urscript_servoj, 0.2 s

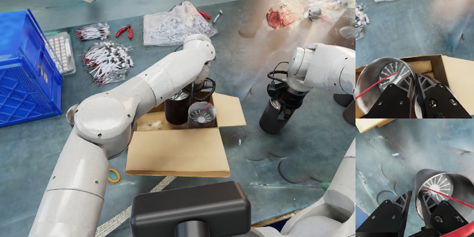R joints -148 51 101 -68 66 16 52, 460 -424 129, 0 0 -100, 89 -47 0, 19. L joints -2 -101 12 -39 -152 46 59, 572 -103 177, 33 -5 -94, -22 -97 -2, 4. Camera -4 21 849, 57 -8 -82, -14 -99 0
servoj([-2.5795, 0.8873, 1.7583, -1.1913, 1.1523, 0.2875, 0.9050]) # right
rq_move(198) # right
servoj([-0.0278, -1.7667, 0.2082, -0.6767, -2.6529, 0.8038, 1.0296]) # left
rq_move(243) # left

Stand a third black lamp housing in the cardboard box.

servoj([-2.5796, 0.8882, 1.7600, -1.1930, 1.1531, 0.2897, 0.9030]) # right
rq_move(255) # right
servoj([0.0003, -1.7955, 0.2251, -0.6267, -2.6201, 0.8064, 0.9894]) # left
rq_move(255) # left
